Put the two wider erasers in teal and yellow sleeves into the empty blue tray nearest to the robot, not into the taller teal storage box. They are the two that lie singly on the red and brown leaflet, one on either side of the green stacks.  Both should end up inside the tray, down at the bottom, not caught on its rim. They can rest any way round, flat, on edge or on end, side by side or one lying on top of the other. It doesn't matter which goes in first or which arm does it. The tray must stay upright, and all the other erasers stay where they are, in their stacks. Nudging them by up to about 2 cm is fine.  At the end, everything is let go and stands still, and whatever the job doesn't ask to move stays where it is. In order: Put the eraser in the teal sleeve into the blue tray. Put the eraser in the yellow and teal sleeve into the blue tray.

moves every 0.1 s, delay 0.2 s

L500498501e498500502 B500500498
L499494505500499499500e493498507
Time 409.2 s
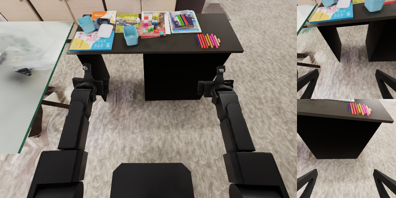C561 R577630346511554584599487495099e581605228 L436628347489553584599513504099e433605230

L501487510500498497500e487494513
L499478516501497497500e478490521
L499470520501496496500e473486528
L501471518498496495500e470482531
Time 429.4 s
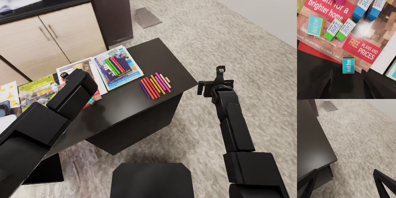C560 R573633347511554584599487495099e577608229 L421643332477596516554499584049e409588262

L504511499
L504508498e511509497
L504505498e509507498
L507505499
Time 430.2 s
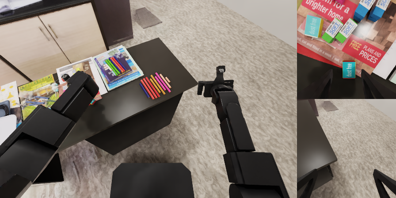C560 R573633347511554584599487495099e577608229 L421646332477596515554500584049e412591260

L502501500
hold
hold
hold
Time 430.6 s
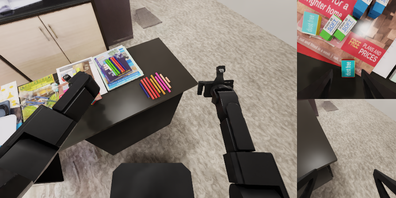C560 R573633347511554584599487495099e577608229 L422647332477596515554499584049e413592260

L500504501
L501507501
L502511499
L502512498
L501511496
L500510496
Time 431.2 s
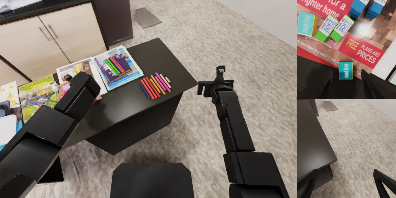C560 R573633347511554584599487495099e577608229 L422649333477596516554499584049e414592260

L500510497
L501509497e510508495
L500508496e509508495
L503508496
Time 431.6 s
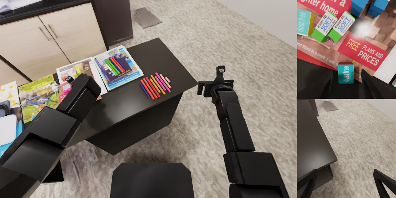C560 R573633347511554584599487495099e577608229 L421651333477596516555499584049e416594260

L500506496499500500462
L499503498499500500462
L500503497499500500477
L500503498499500500488
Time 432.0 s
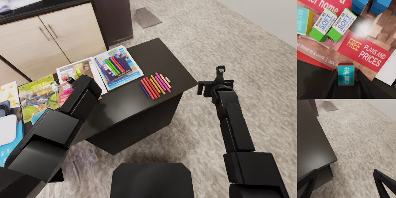C560 R573633347511554584599487495099e577608229 L422652333477596516554499584025e417595259

L500503498499500500488
L500503498499500500488
L500502498
L500502498
L500502498
L499502498
L499502498
L499502498
L499502499
L499502499
L499502498
L499502498
L499502499
L499502499
L499502498
L499502498500500500515
L499502499500500500515
L499501499500500501511
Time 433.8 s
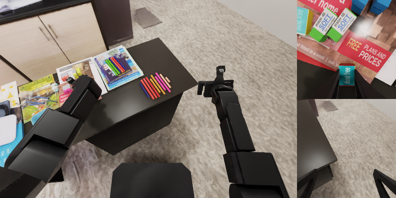C560 R573633347511554584599487495099e577608229 L422653332478596514554500584032e417595259

L501495504
L501495505
L501495505
L502498503
L503500503
L504501502
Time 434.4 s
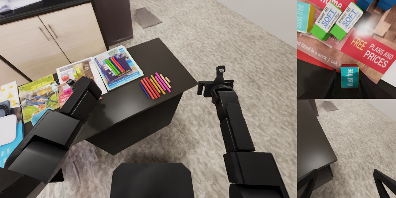C560 R573633347511554584599487495099e577608229 L421654332477596514554501584037e417595258

L504501501
hold
hold
hold
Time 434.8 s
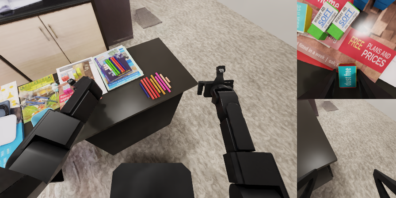C560 R573633347511554584599487495099e577608229 L422654332477596515554500584037e418596258

hold
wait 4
L500500499500500500475
L500500499500500500475
L500500499500500500487
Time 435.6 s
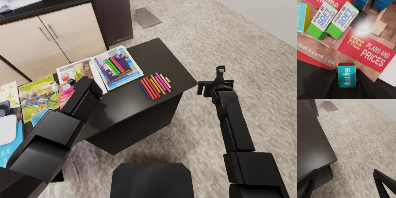C560 R573633347511554584599487495099e577608229 L422654332477596515554500584026e418596258

L500501499499500500488
L499501499500500500488
L499500500
L500481499
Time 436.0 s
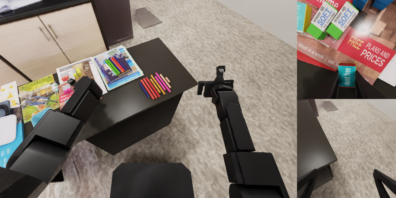C560 R573633347511554584599487495099e577608229 L422654332478596515554500584025e416595259

L500462499499501500490
L487445503502507502490
L476437505504509502490
L469453498505508503490
L469474491504508502490
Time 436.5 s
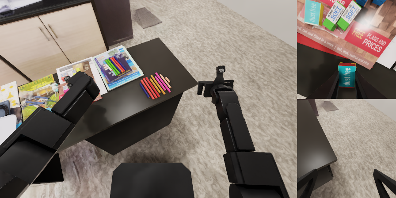C560 R573633347511554584599487495099e577608229 L421639328482598511558502582025e407589258

L472489482501506500490
L481495485
L476494488501502500490
L474496486501505499490e478487478
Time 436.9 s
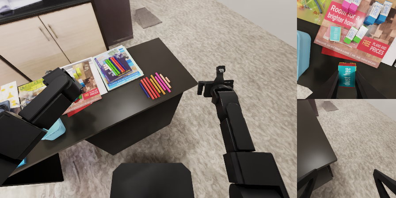C560 R573633347511554584599487495099e577608229 L410633322480597514564501577025e394582251

L465498478500504500490e473484471
L469494486500502503490
L476494489501502501490
L477498486501505499490
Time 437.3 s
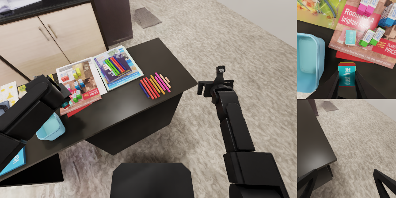C560 R573633347511554584599487495099e577608229 L400633316483597516569501573025e386578241

L468499479499504500490
L470495486
L478494492501501501490
L485497492501503499490
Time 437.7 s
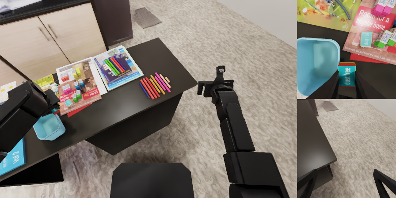C560 R573633347511554584599487495099e577608229 L391634309485598516572500569025e382575233

L482498490
L482496493500501501490e490487492
L487495496e491488495
L487496496
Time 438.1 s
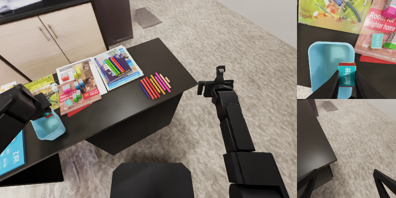C560 R573633347511554584599487495099e577608229 L386634306487598516574499567025e379572228

L491498496500501501490
L491498497
L488496497501501501490
L488496497
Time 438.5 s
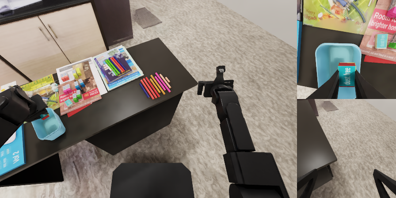C560 R573633347511554584599487495099e577608229 L384634304486598515575500566025e378570227

L491497497
L495497500
L496497502
L496497502
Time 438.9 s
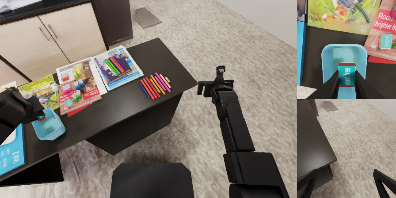C560 R573633347511554584599487495099e577608229 L382634303486598516576500565025e377569225

L496497502
L498498501
L499499502
hold
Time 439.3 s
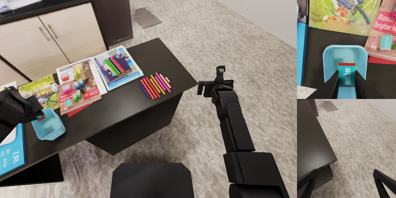C560 R573633347511554584599487495099e577608229 L382634303486598516576500565025e377569225

hold
L498513501500501500490
L496526501500502500490
L496538497
L502544496497499498490
L504538496498499498490
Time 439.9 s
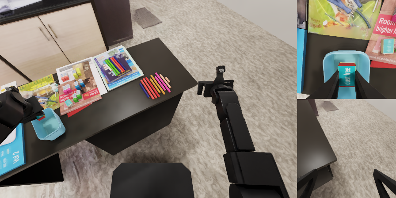C560 R573633347511554584599487495099e577608229 L379639305484597519578500563025e378571225

L503529497
L503518499
L504512499
L505507501499500499514
